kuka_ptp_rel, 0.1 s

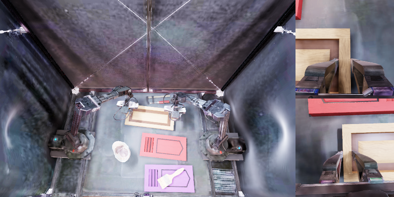R joints -48 20 19 24 72 -144, 191 -189 33, -50 6 -87, 11 99 1, 24. L joints 47 31 0 -19 82 147, 224 146 35, -49 6 -87, 11 99 0, 24. Camera -217 4 1241, 43 0 -90, 1 -100 1

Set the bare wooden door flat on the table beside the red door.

R: PTP_REL {A1 0.00, A2 0.28, A3 0.15, A4 0.06, A5 -0.39, A6 -0.18}
R: GRIP(0.0)
L: PTP_REL {A1 -0.01, A2 0.23, A3 0.18, A4 -0.03, A5 -0.41, A6 0.13}
L: GRIP(0.0)
